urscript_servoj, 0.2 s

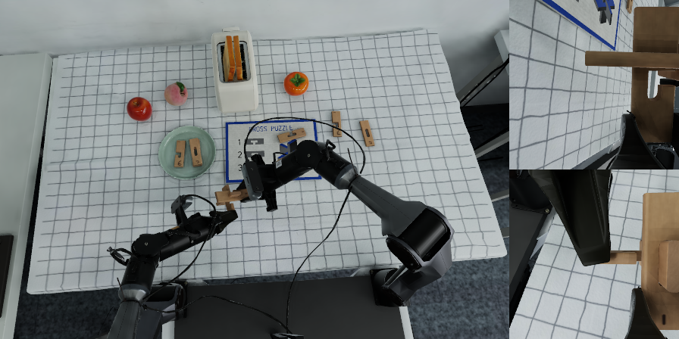R joints 38 105 -80 52 58 -87, 240 82 176, -18 70 -69, 98 22 -3, 28. L joints -2 54 -19 -75 52 24, 183 123 168, 38 -78 -51, 11 -50 86, 28. Camera 42 58 974, 31 -1 -95, -6 -100 -1
servoj([0.6575, 1.8307, -1.4014, 0.9065, 1.0110, -1.5104]) # right
rq_move(183) # right
servoj([-0.0347, 0.9343, -0.3388, -1.3052, 0.9056, 0.4255]) # left
rq_move(183) # left

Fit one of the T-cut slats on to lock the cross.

rq_move(255) # right
rq_move(255) # left
